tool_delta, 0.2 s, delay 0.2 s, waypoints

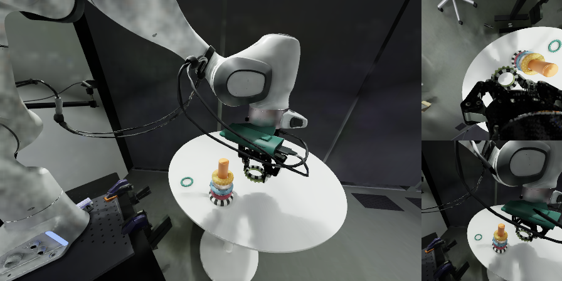R 139 292 322, -1 100 0, -66 0 75, 63. Camera 488, 0 47 88, 100 0 0

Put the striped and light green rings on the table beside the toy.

R491463549499500500459
